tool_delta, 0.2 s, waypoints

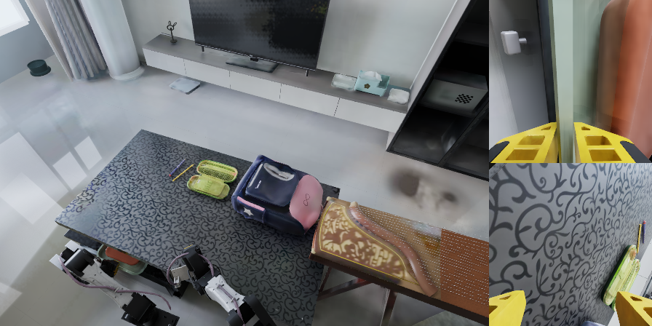R -208 1093 441, -37 69 62, -35 -73 59, 62. L -649 1397 522, 24 79 56, 29 -61 73, 9. Camera 1214, 0 75 66, 100 0 0

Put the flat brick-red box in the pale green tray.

R500500500500500500501 L496526527500500497491
